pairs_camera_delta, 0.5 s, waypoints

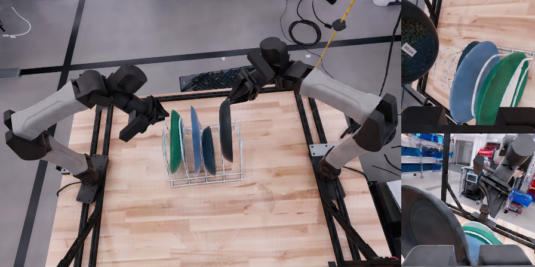R 80 -93 820, -85 53 -7, -53 -81 26, 3. L -117 -58 843, 67 45 59, -73 52 44, 19. Camera 1028, -8 -43 -90

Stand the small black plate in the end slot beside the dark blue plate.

R: position x=+19 y=-5 z=+118 rotation rx=+15.4 ry=-2.9 rz=-4.2 grip=-3 | L: position x=+0 y=+0 z=+0 rotation rx=-0.1 ry=-0.1 rz=+0.0 grip=+1
